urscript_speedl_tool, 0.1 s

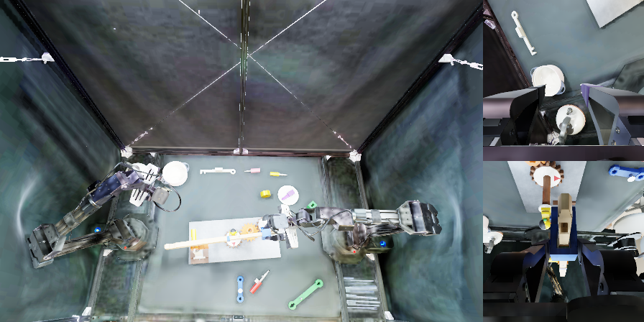R 114 1015 209, -73 67 -12, 15 -1 -99, 28. L -301 988 376, 26 94 24, -42 33 -84, 43. Camera 1256, 2 90 45, 100 -2 0

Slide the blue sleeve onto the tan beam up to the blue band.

speedl(in_tool([-0.018, -0.002, 0.023, -0.01, 0.02, 0.02]), a=5) # right
rq_move(156) # right
speedl(in_tool([-0.004, -0.001, -0.007, 0.00, 0.00, 0.00]), a=5) # left
rq_move(69) # left
